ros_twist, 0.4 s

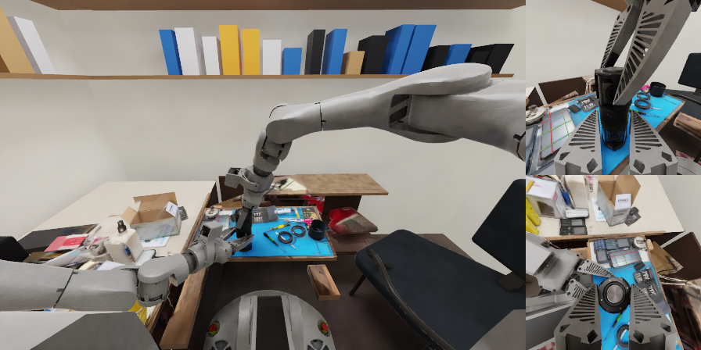R 288 102 155, 23 31 -92, 97 -18 18, 73. L 281 100 78, 77 -54 -35, -57 -82 0, 70. Base. Camera -239 24 607, 89 0 -46, -1 -100 0

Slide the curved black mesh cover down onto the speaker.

right_twist: {linear: {x: 0.001, y: 0.001, z: -0.005}, angular: {x: 0.00, y: -0.01, z: 0.00}}
right_gripper: {position: 0.045}
left_twist: {linear: {x: 0.000, y: 0.001, z: -0.001}, angular: {x: 0.00, y: 0.00, z: 0.00}}
left_gripper: {position: 0.045}
cmd_vel: {linear: {x: 0.000, y: 0.000}, angular: {z: 0.000}}
